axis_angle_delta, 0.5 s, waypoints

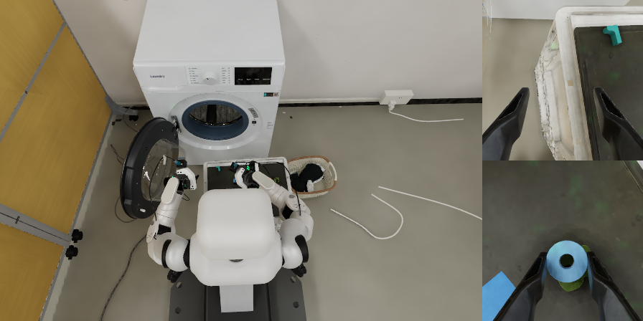R 349 -15 495, 26 53 -80, 89 -46 -2, 26. L 344 171 563, 64 -25 -73, -10 -96 24, 40. Camera -132 -11 1608, 46 -2 -89, -3 -100 1

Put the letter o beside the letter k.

right position: 0.3 -7.6 -0.2; rotation: -0.69 -0.73 -0.01 1.1; gripper: 1.9
left position: 0.0 0.0 0.0
